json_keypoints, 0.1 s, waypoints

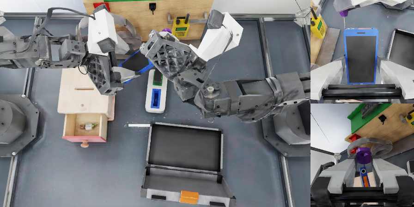R 130 -27 332, 82 36 -44, -5 -73 -68, 22. L 94 41 275, 18 -77 -61, -98 -22 -1, 52. Camera -163 -9 792, 30 -1 -96, 0 -100 1
{"right": {"points": [31.3, -70.0, 384.5, 131.1, -11.8, 346.1, 129.2, -42.1, 317.7]}, "left": {"points": [73.1, 133.6, 347.7, 59.3, 32.9, 274.5, 129.4, 48.5, 275.1]}}

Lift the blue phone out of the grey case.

{"right": {"points": [28.8, -74.9, 389.4, 127.7, -20.1, 347.1, 127.1, -39.4, 329.0]}, "left": {"points": [76.1, 134.0, 346.2, 71.0, 34.6, 273.5, 125.8, 47.4, 273.9]}}
